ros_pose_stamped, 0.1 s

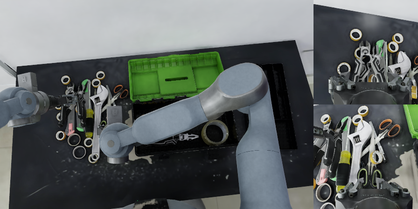R 382 141 38, 35 23 -91, 0 -97 -24, 29. L 489 281 62, 30 -20 -93, 2 -98 21, 88. Camera 145 -18 1014, 30 -3 -95, -11 -99 0
right_pose: {position: {x: 0.3819, y: 0.1415, z: 0.0380}, orientation: {x: -0.977, y: 0.019, z: -0.177, w: 0.121}}
right_gripper: {position: 0.0287}
left_pose: {position: {x: 0.4893, y: 0.2810, z: 0.0623}, orientation: {x: 0.983, y: 0.027, z: 0.152, w: 0.104}}
left_gripper: {position: 0.0879}

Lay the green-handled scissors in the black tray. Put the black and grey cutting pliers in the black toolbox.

right_pose: {position: {x: 0.3853, y: 0.1433, z: 0.0295}, orientation: {x: -0.977, y: 0.015, z: -0.176, w: 0.122}}
right_gripper: {position: 0.0284}
left_pose: {position: {x: 0.4949, y: 0.2801, z: 0.0501}, orientation: {x: 0.982, y: 0.030, z: 0.152, w: 0.104}}
left_gripper: {position: 0.0884}
